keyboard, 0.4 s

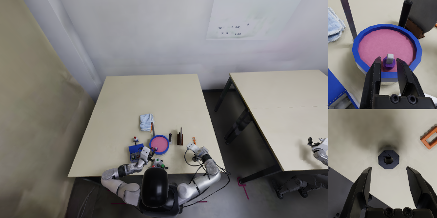R 232 1026 319, -10 99 6, 70 2 72, 50. L -92 946 360, 49 37 79, 84 4 -54, 23. Camera 1072, -1 79 62, 100 2 0

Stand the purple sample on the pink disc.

L> f1
